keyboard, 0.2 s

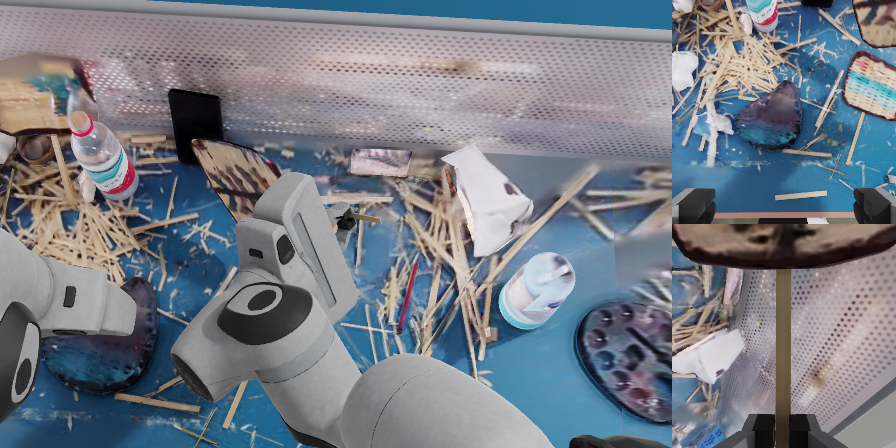R 10 990 343, 58 32 75, -30 -77 56, 8. L -319 948 203, 1 100 1, 100 -1 -6, 78. Camera 1252, 0 95 32, 100 0 0

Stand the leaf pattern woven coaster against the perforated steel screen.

R> a2 r6 w30 q11 l10 x8
